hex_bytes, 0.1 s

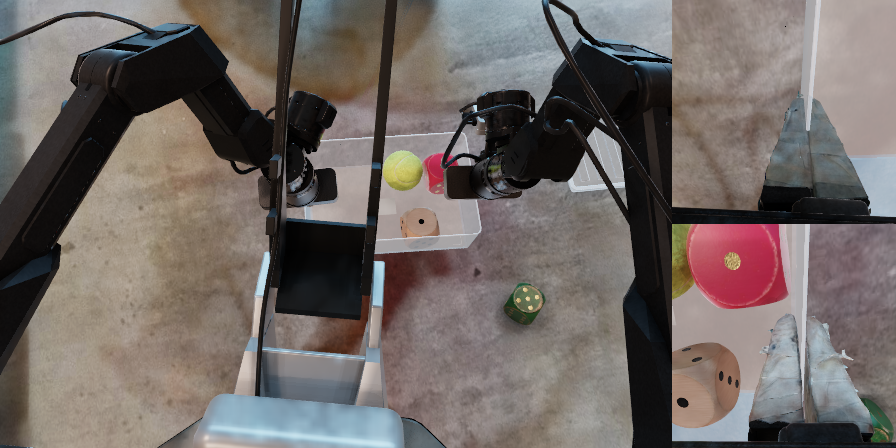R 203 1025 519, -12 93 34, 99 10 7, 2. L -45 1022 496, 8 97 21, 99 -10 7, 2. Camera 1153, 0 91 41, 100 0 0

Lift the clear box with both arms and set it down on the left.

7FC8007FE800800800FFF7F8803808800800800FFF
